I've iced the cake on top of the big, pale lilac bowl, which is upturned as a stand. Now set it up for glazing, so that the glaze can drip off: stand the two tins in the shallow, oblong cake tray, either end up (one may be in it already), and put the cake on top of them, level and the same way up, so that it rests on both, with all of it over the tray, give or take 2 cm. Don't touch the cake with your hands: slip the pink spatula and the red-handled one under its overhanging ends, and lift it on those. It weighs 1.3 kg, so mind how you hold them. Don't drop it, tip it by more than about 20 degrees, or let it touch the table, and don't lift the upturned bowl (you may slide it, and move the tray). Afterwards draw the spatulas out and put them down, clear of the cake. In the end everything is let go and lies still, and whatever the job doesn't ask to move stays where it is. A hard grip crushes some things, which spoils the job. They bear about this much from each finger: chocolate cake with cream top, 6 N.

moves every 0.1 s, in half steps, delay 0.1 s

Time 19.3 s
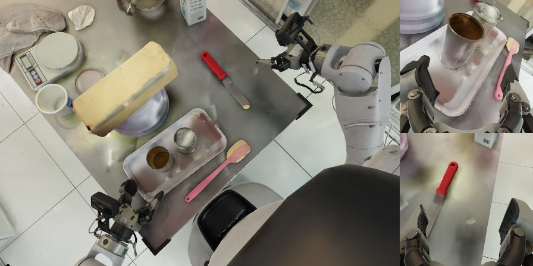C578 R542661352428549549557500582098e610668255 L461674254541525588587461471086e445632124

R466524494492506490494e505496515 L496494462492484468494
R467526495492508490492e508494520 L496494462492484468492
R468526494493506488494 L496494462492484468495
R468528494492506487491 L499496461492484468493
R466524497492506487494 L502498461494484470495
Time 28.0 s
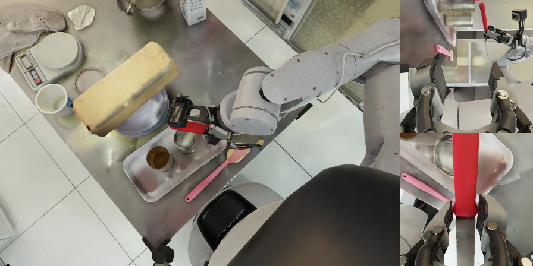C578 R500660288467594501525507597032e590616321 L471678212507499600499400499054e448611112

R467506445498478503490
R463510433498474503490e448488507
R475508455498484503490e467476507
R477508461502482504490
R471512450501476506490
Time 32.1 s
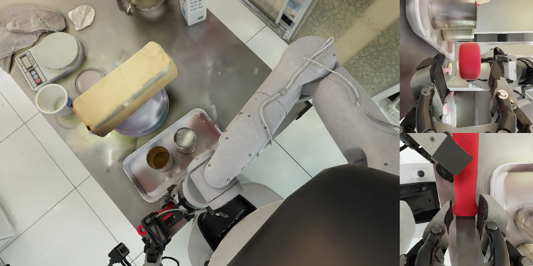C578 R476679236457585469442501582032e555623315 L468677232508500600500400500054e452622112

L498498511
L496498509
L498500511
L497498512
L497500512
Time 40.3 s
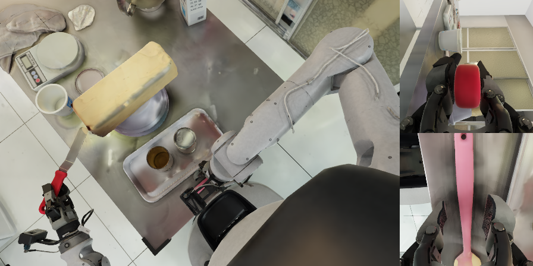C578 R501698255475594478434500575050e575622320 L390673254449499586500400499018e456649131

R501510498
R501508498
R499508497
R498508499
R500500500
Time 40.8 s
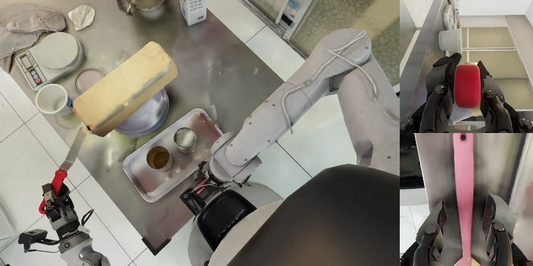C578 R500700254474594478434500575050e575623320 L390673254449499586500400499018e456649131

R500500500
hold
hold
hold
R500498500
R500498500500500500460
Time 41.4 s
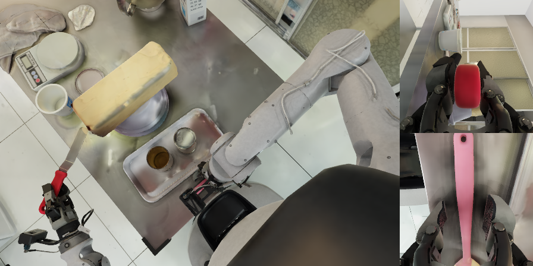C578 R500700254475594478434500575050e574623319 L390673254449499586500400499018e456649131

R500498500499500502460
R499500502499500502462
R500500500500500500481
R500500500500500500481
R500500500500500500481
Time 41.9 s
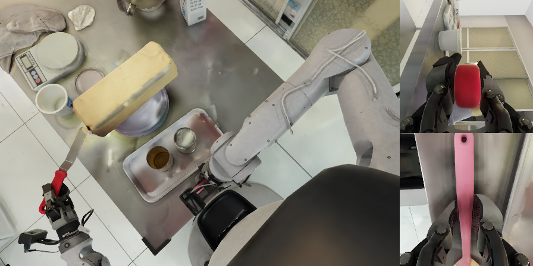C578 R500699254474594477434500575020e575623320 L390673254449499586500400499018e456649131

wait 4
R503458502495510490490
R508416503491522477490
R494396513493526478490
R493400517494526480490
R494410527499530480490
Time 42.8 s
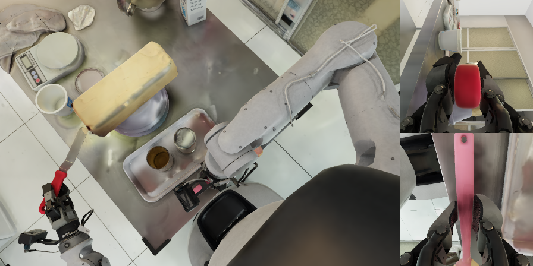C578 R503685255487596474447516584020e573617321 L390673254449499586500400499018e456649131

R494416532502532482490
R496426538504532483490
R498434544507532483490e494434506
R500446550508534484490e499428504
R501454558513534487490
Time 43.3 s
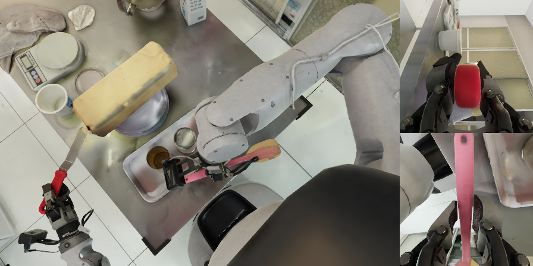C578 R504667264498597477477522595020e571606322 L390673254449499586500400499018e456649131

R507466559515534488490
R507472559514536490490
R505482551521530501490e523444498
R503490543529522514490e527440496
R510492535523516498490
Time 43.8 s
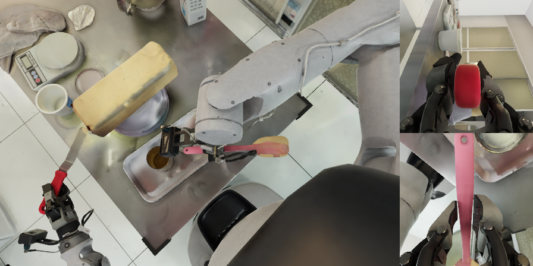C578 R505661277498600492507508599020e573595322 L390673254449499586500400499018e456649131

R511492531510516480490
R506496545504524486490
R509498556502532497490e529470495
R515502565502538501490e547472497
R516504570503538502490
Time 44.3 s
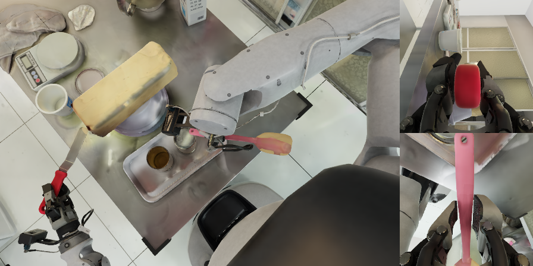C578 R508660288505600499528500596019e576588321 L390673254449499586500400499018e456649131

R518510567504538505490
R518512564505538508490
R517512551511530509490e544490495
R514510538517522511490e532480492
R515506531520516494490
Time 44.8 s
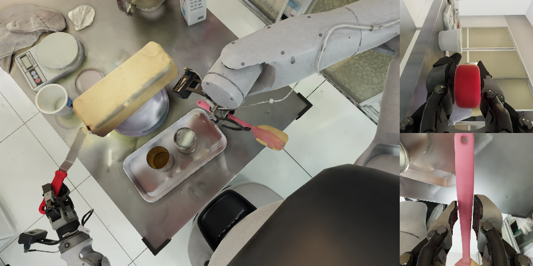C578 R511663303499600505556497583019e586585320 L390673254449499586500400499018e456649131

R516506530520518480490
R513514542519524486490
R522512569524532496490e461384446
R528514574523536501490
R530516567522536503490
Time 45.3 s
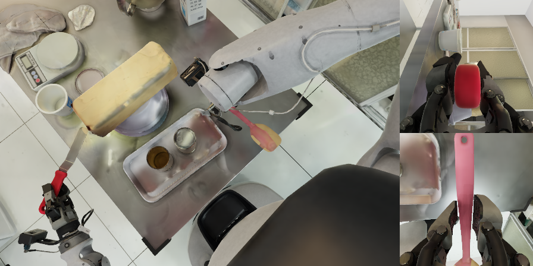C578 R516667313507598518573482566019e579567313 L390673254449499586500400499018e456649131

R531522559518536502490
R532522557517536504490e480476482
R533524555517536504490
R534524554515536503490
R533528548511536505490e497508505
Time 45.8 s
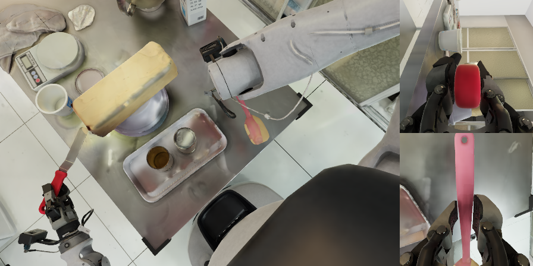C578 R523673327511595530591478535019e575561309 L390673254449499586500400499018e456649131

R534528546512536508490
R537526546513536506490
R539528540510538507490e485498497
R540528541508538505490e475490491
R544522546511536505490
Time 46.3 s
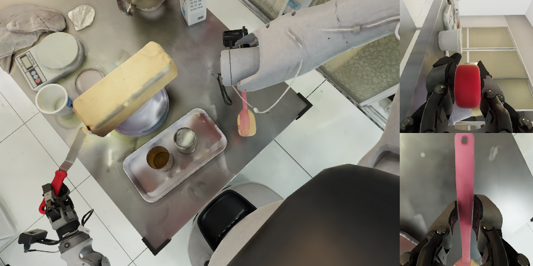C578 R532680338516593534599483501019e575563310 L390673254449499586500400499018e456649131

R542524542510536507490
R545528534506538506490e484504502
R546526532506538506490e483504501
R546520535507538504490
R547522531506538506490
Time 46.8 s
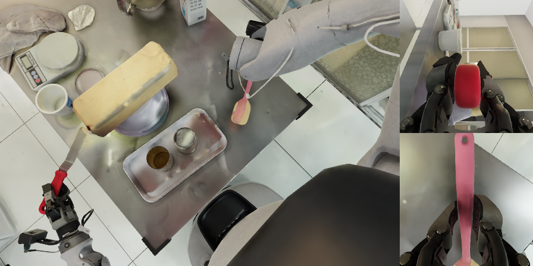C578 R543686347522591534594490466019e572564310 L390673254449499586500400499018e456649131

R548524529506538506490
R551524524503538507490
R551522524503540507490
R552520522501540506490
R552518520501538506490
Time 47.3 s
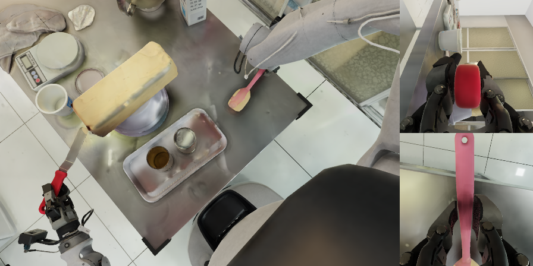C578 R555692354528592529577497436019e576568313 L390673254449499586500400499018e456649131

R551516517501536506490
R544514512499532504490
R535510509499526504490
R520506506499512502490
R517504504499510502490
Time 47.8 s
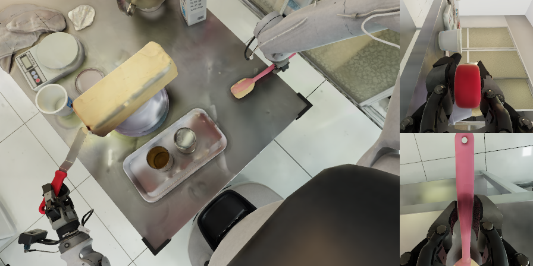C578 R565695357531593521557499418019e581571315 L390673254449499586500400499018e456649131

R517504504499512502490
R519504503499512502490e526512505
R515502503500510500490e527512503
R509502501501510503490
R508502503501510503490
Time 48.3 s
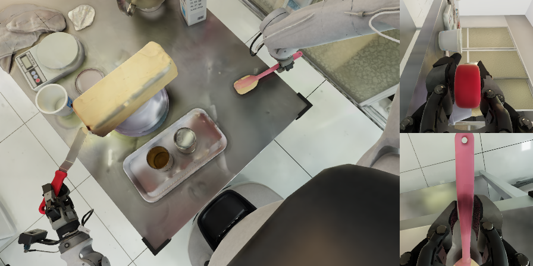C578 R570696357533593518549499413019e585573316 L390673254449499586500400499018e456649131

R509502504499510502490
R509502504499508502490
R506502502e518508502
Re516506501
hold
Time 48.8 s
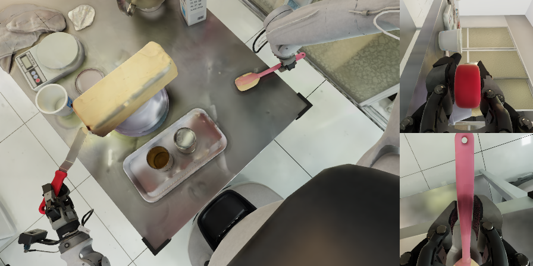C578 R572696358533593515543499410019e587575316 L390673254449499586500400499018e456649131

hold
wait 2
R496504499
R496510499
R495514497501502503490
R495514497e514516504
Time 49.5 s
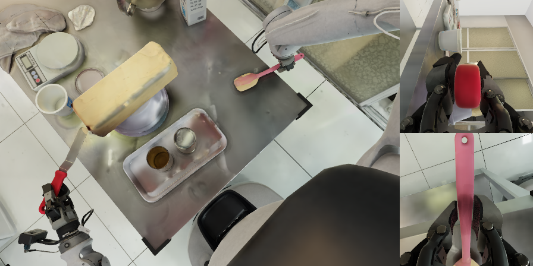C578 R571697358532593515543500410019e588576317 L390673254449499586500400499018e456649131

R498510496499500502532e515514503
R499506497497500501532
R501502498499500502526
R500500500500500500507
hold
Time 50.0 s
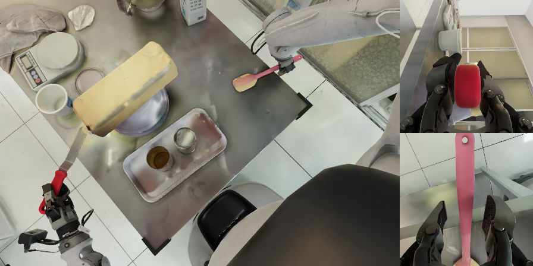C578 R570699358531594515543500410049e590578317 L390673254449499586500400499018e456649131

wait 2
R498490496501490513500
R496478495501480524500
R495472492501480532500
R494472494503480533500
R494474491503480533500
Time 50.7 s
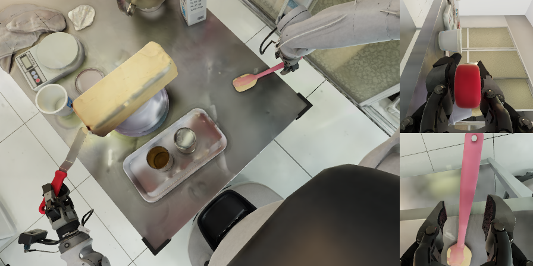C578 R570695357513597519555509417050e603575312 L390673254449499586500400499018e456649131

R494474491501482534500
R495474492501482534500
R499474497503482533500
R502476497504484531500
R504478498505484532500
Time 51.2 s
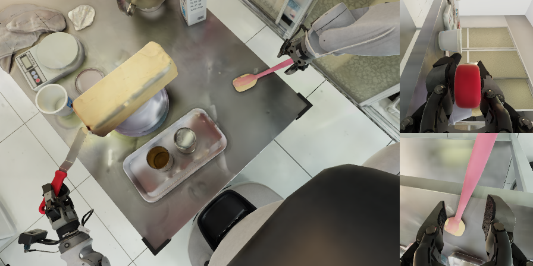C578 R568690355480596520564528429050e620573302 L390673254449499586500400499018e456649131

R508480495504484534500
R512482496505486532500
R516484498505488532500
R515488495505488532500
R517492497505490532500
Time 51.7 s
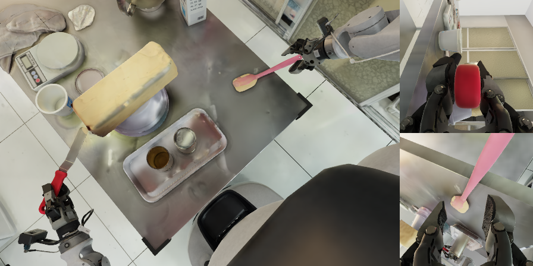C578 R568685354449584519561552440050e625571297 L390673254449499586500400499018e456649131

R516496494504490534500
R516500494507492533500
R516502494509492534500e510536511
R516506494509494534500e509544515
R523516494510496533500
